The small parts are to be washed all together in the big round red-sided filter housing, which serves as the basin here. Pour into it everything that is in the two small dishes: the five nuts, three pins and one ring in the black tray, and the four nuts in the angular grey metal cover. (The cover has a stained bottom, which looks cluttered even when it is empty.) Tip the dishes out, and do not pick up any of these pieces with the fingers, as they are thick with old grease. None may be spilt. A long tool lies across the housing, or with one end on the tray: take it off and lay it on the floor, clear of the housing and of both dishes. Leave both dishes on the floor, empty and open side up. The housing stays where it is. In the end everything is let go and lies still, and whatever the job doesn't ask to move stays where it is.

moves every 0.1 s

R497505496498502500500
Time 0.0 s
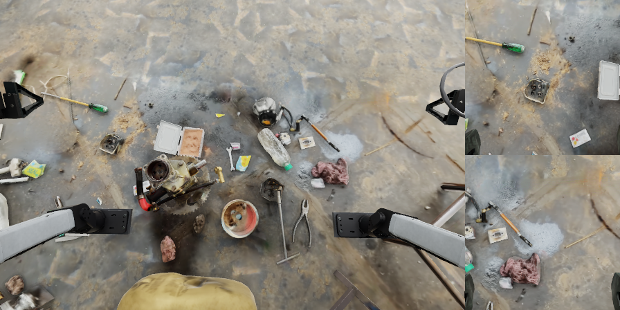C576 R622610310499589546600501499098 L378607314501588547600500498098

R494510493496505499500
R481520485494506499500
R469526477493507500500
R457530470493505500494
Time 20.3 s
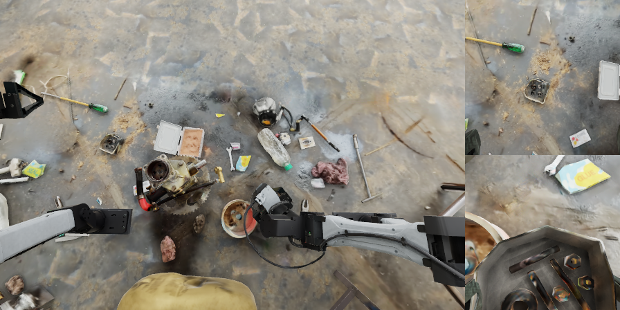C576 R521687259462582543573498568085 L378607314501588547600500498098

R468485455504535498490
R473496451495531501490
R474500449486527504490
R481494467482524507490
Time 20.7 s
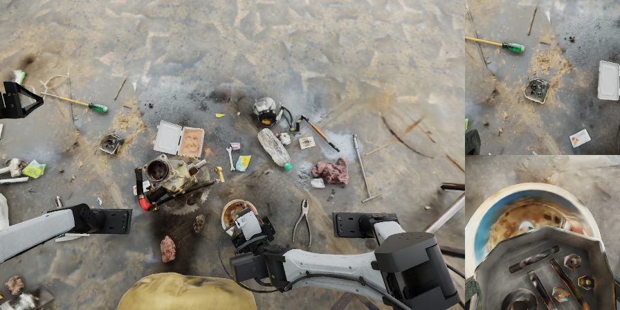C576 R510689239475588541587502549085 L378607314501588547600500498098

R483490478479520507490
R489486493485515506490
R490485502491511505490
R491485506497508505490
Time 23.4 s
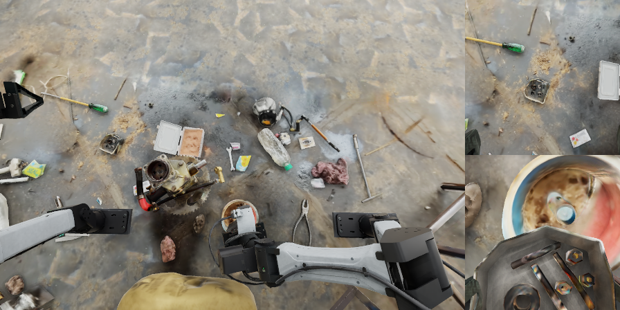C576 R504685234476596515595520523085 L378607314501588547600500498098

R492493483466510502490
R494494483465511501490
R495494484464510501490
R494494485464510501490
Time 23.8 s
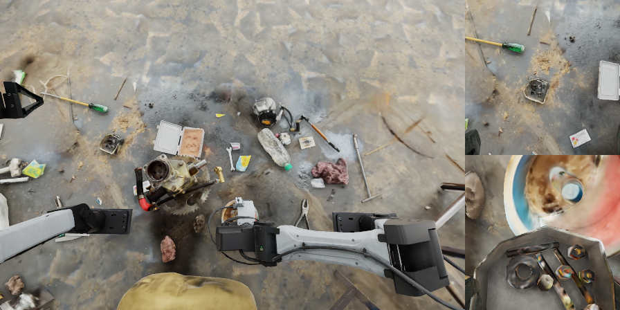C576 R502684234476597491597524504085 L378607314501588547600500498098

R493493486463510502490
R493494487463510502490
R494495487462509502490
R497498487462507502490
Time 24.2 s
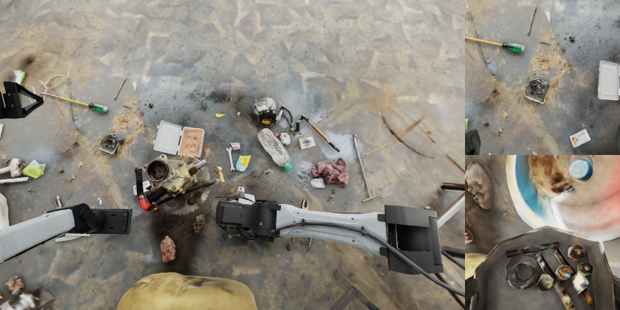C576 R500680236470590468595526484085 L378607314501588547600500498098

R500502488461506502490
R502506488461505501490
R503508488460504501490
R504510489459503501490
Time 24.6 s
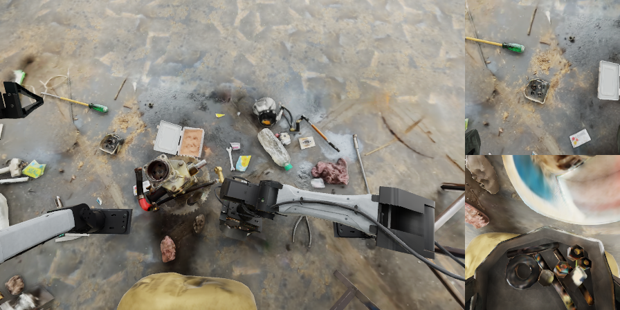C576 R499679238463576447592522468085 L378607314501588547600500498098

R507506488458502502490
R509500489458502503490
R510489489457501504490
R510481489457500506490
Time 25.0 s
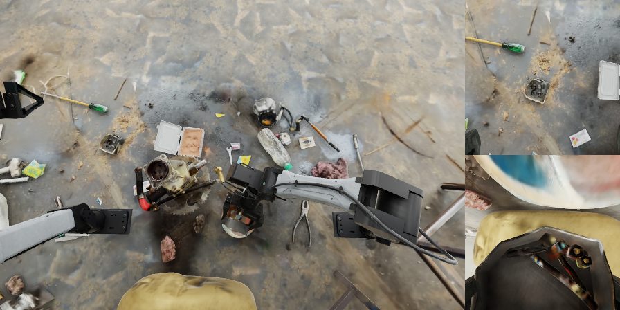C576 R500679240457556429589514456085 L378607314501588547600500498098

R511477491457498507490
R513477492458497507490
R513482493462496506490
R513486494466496504490
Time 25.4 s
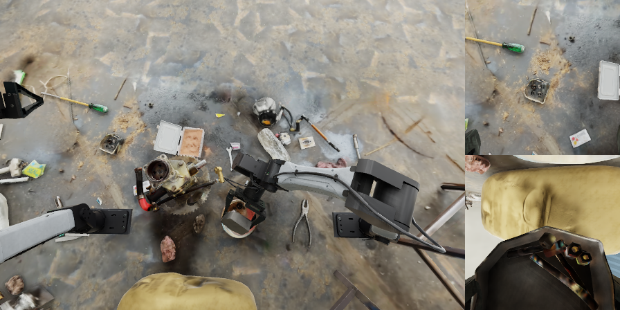C576 R501672242451532419587507451085 L378607314501588547600500498098

R512492494472496503490
R511496494477496501490
R511498493482496501490
R511500493485496500490
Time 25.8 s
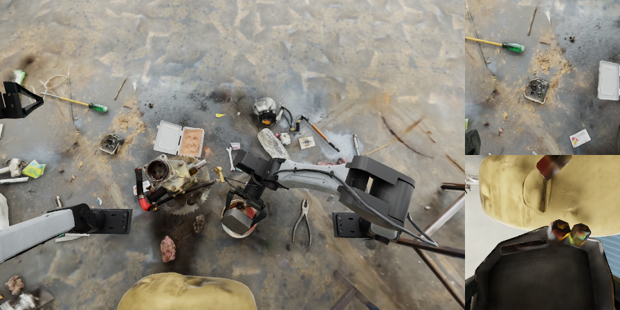C576 R501670242451522416587505450085 L378607314501588547600500498098

R511502492486496499490
R512504493487496499490
R512505493487496498490
R511504493489496498490
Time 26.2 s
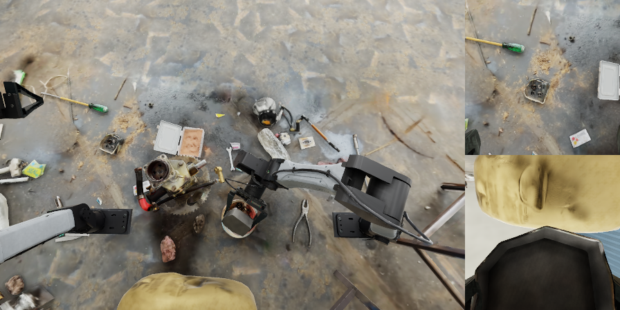C576 R502671242452518414587501451085 L378607314501588547600500498098

R508500494491497500490
R505495496494498501490
R503494498496498502490
R500494499
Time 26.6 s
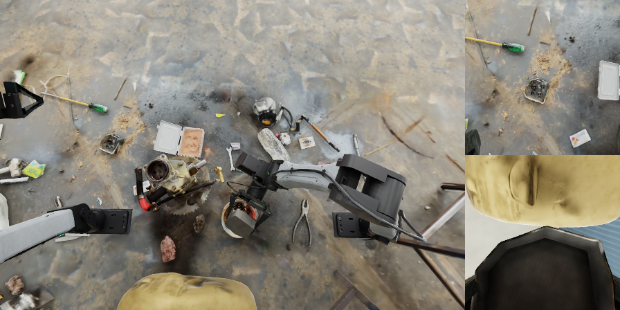C576 R504671240454512412588497453085 L378607314501588547600500498098

R499496500
R498498501
R497499501
R498500501
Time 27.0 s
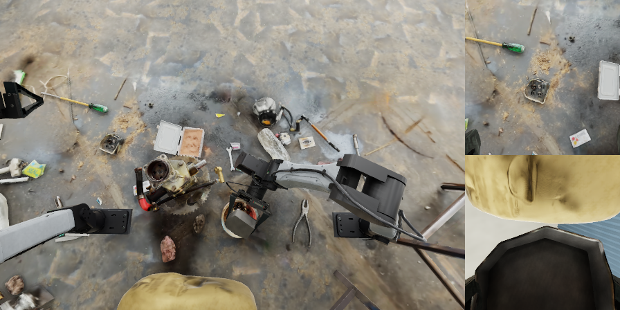C576 R504670240454511412588498453085 L378607314501588547600500498098

hold
hold
hold
R500509501509501494490
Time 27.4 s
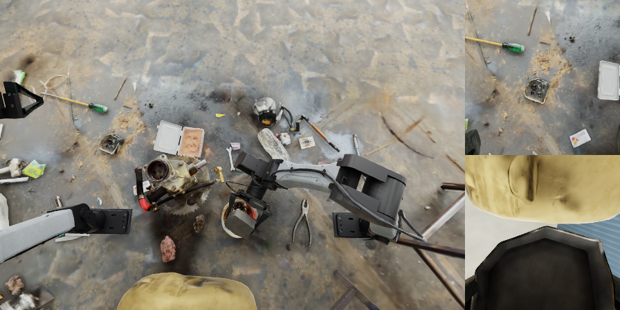C576 R503670240454512412589499453085 L378607314501588547600500498098

R501516501517502489490
R504517501531502482490
R510515500541501477490
R507497499549496484490
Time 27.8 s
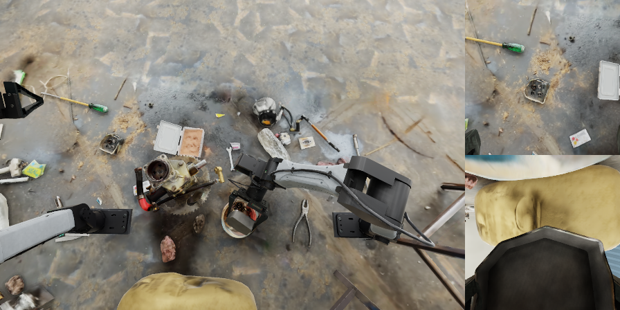C576 R504676241457539419587496452085 L378607314501588547600500498098

R501480498553491493490
R504481508557485504490
R512489518559482510490
R523504534560479516490
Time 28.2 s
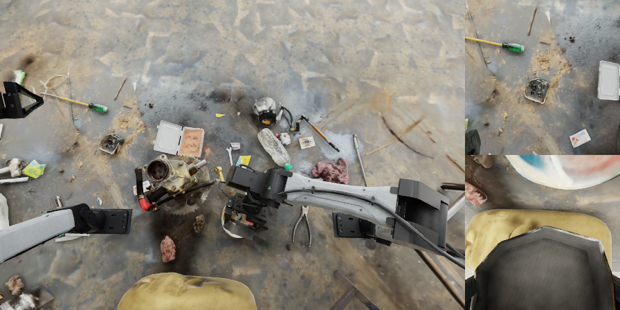C576 R504669240464573442593522470085 L378607314501588547600500498098

R527513545560475520490
R530520553561473522490
R525519559562471524490
R520515563564471525490
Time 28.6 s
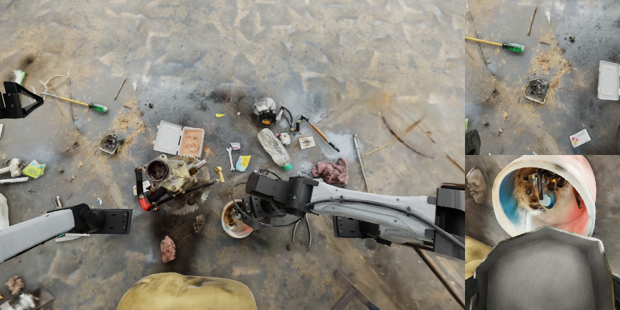C576 R518679250463589472590542514085 L378607314501588547600500498098

R514508568565472527490
R510504567567474526490
R508500565568476525490
R506502555563479520490
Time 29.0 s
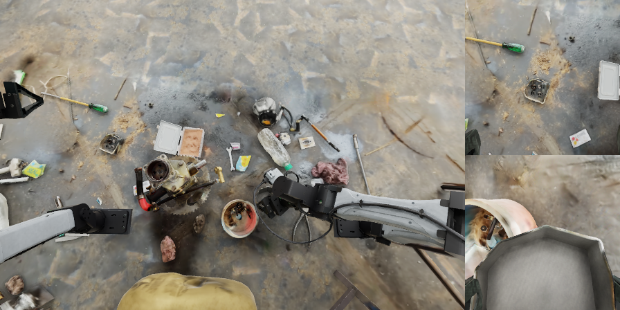C576 R530690263452588505572536560085 L378607314501588547600500498098

R503503548557482517490
R496503538548486513490
R495507531540489510490
R493507524532492508490
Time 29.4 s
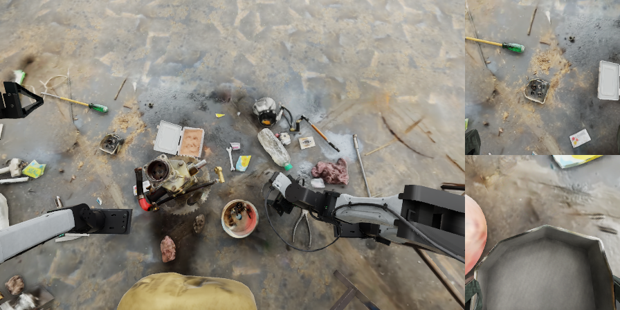C576 R536700269446581524556513582085 L378607314501588547600500498098

R493505520526495508490
R492504516520498507490
R492505512515500507490
R493503511511501506490
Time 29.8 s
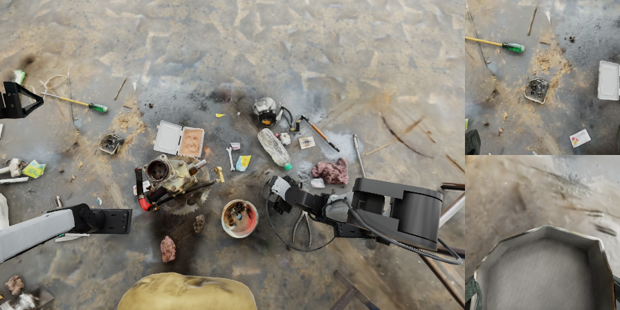C576 R537709270446579529550503586085 L378607314501588547600500498098

R494502511509503506490
R494498511508503506490
R494499511507504505490
R498499509506504503490
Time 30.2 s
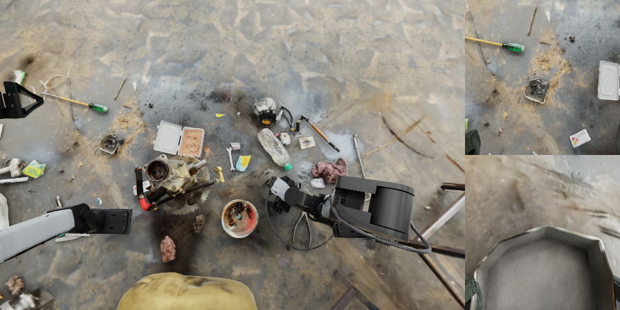C576 R536711271444577531549501587085 L378607314501588547600500498098

R501500507505504501490
R503500506504504500490
R503500506504504500490
R503500506504504500490
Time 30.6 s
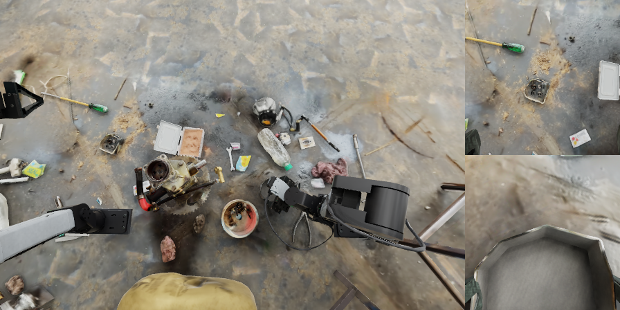C576 R535711271443576532549501587085 L378607314501588547600500498098

R504500505503504500490
R504500505503504500490
R504500505503504499490
R504500505503504499490
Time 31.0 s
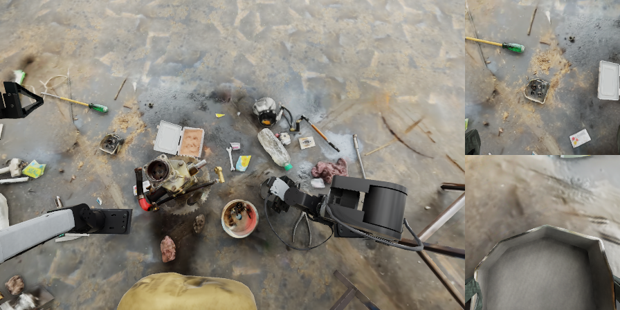C576 R535711272443575532549501587085 L378607314501588547600500498098

R505500505503504499490
R504499505503504499490
R504499505502504500490
R504499504502503500490
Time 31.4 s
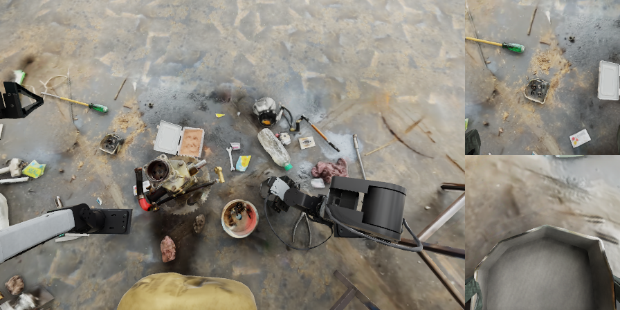C576 R535712272444575534551499586085 L378607314501588547600500498098

R503499503
R502499501
hold
hold
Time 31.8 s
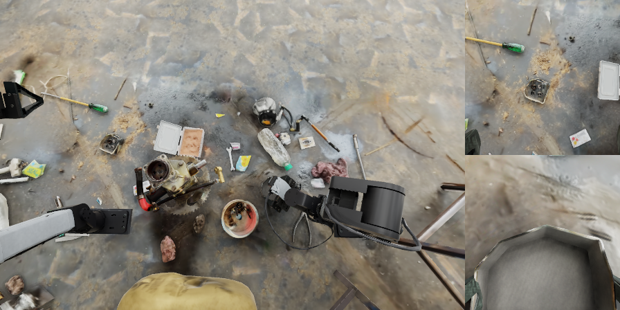C576 R537712273445575536553498585085 L378607314501588547600500498098

hold
R499499499
R498499499
R498499499
R498499499
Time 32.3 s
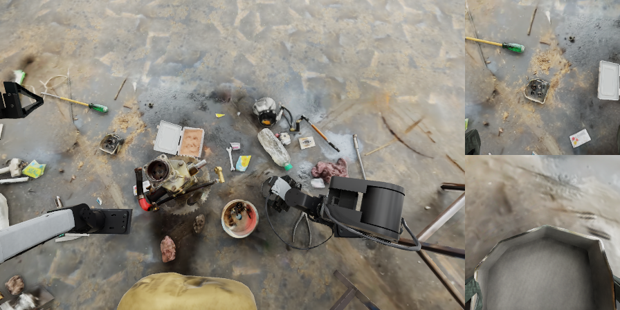C576 R537712273445575536553498585085 L378607314501588547600500498098

R498499500
R498499500
R498499500
R498499499
R498499499
R499499500500500500514
R500500500500500500514
R499494500501500501512
